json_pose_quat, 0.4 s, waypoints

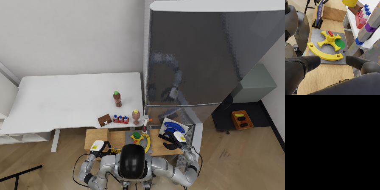R 218 -212 105, 9 84 -53, 97 6 25, 47, tips -18 92 192, -20 152 199, -18 100 111, -38 101 108, -57 105 101. L 152 197 24, 14 -70 -70, 99 6 14, 5, tips 10 109 185, 11 130 189, 12 102 112, 31 108 109, 50 113 101. Camera -126 -32 1278, 53 0 -85, 4 -100 2
{"right": {"position": [0.218, -0.212, 0.105], "rotation": [0.267, -0.556, -0.676, -0.403], "gripper": 0.047, "thumb": [-0.018, 0.092, 0.192], "index": [-0.020, 0.152, 0.199], "middle": [-0.018, 0.100, 0.111], "ring": [-0.038, 0.101, 0.108], "little": [-0.057, 0.105, 0.101]}, "left": {"position": [0.152, 0.197, 0.024], "rotation": [0.325, 0.649, 0.653, -0.215], "gripper": 0.005, "thumb": [0.010, 0.109, 0.185], "index": [0.011, 0.130, 0.189], "middle": [0.012, 0.102, 0.112], "ring": [0.031, 0.108, 0.109], "little": [0.050, 0.113, 0.101]}}

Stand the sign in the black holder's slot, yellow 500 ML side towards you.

{"right": {"position": [0.218, -0.211, 0.105], "rotation": [0.268, -0.555, -0.677, -0.402], "gripper": 0.053, "thumb": [-0.018, 0.094, 0.191]}, "left": {"position": [0.152, 0.197, 0.022], "rotation": [0.323, 0.649, 0.654, -0.216], "gripper": 0.000, "thumb": [0.010, 0.108, 0.185]}}
